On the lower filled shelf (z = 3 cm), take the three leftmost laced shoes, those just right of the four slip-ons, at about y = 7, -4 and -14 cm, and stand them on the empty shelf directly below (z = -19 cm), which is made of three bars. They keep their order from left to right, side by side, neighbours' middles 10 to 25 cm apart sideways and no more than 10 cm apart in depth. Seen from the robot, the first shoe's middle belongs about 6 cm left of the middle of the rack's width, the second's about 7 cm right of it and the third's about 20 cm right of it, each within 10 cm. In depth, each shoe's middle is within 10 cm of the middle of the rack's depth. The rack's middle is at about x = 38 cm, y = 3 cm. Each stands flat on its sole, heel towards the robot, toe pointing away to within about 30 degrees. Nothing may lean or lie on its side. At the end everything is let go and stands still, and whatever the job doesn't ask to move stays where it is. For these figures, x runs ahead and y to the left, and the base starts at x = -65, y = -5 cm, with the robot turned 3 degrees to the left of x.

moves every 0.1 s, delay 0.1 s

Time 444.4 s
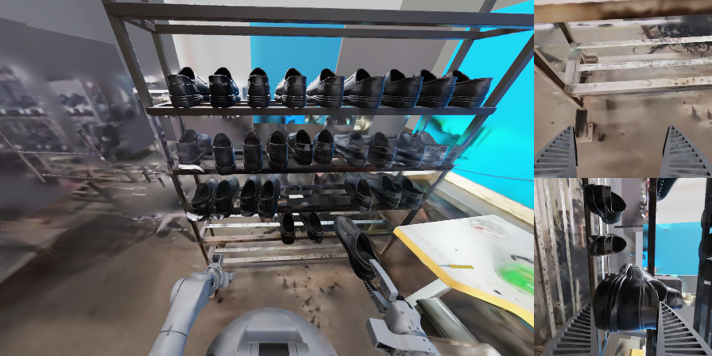C532 R594644325505521598501402521085e599567181 L448712352500585552600500499119e438607232 E500533

R499510512
R500510513500499501490
R500510513
R499510512
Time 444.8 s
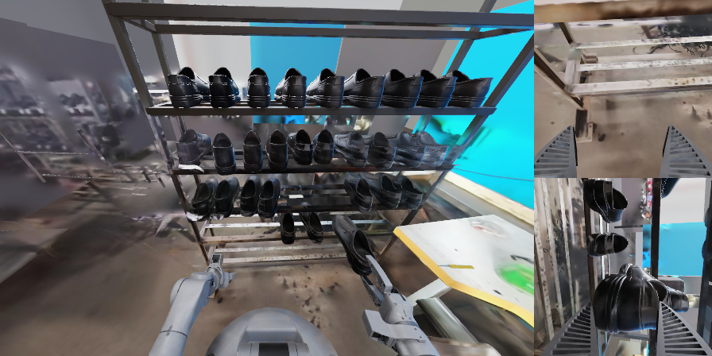C532 R595647330504520598500402520085e600571185 L448712352500585552600500499119e438607232 E500533

R499509512
R500509512
R499510512
R499510512
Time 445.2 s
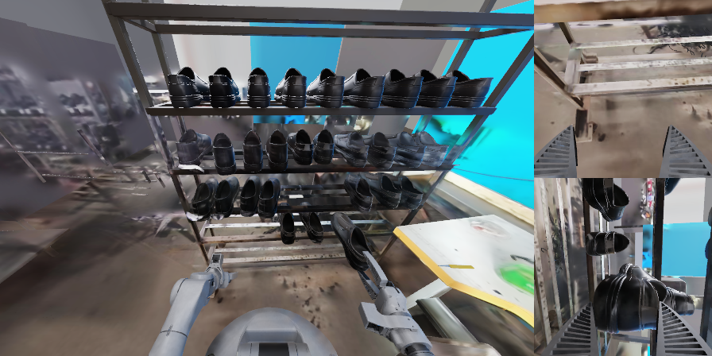C532 R596649336504520598500402520085e600576189 L448712352500585552600500499119e438607232 E500533

R500510513
R500510513
R499510513
R499509513
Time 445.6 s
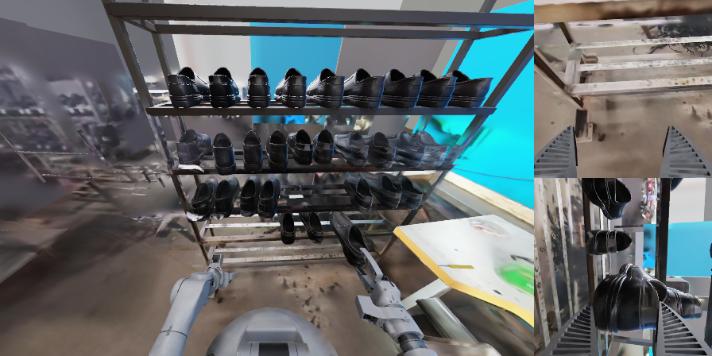C532 R596652341504520598500402520085e599580192 L448712352500585552600500499119e438607232 E500533

R499509512
R499509512500500501490
R499510512
R500509513
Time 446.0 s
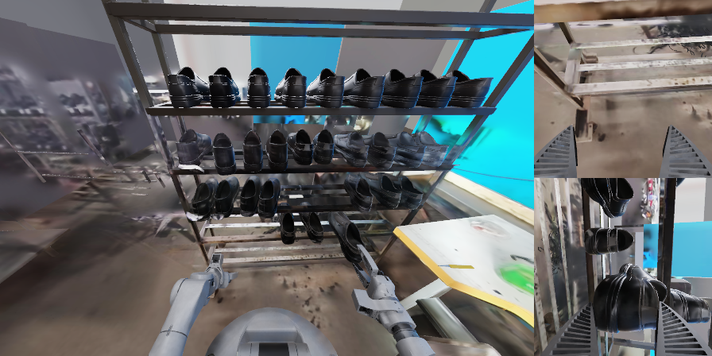C532 R597654346504520598500402520085e599583196 L448712352500585552600500499119e438607232 E500533

R500509513
R499510513
R499510513
R499510513
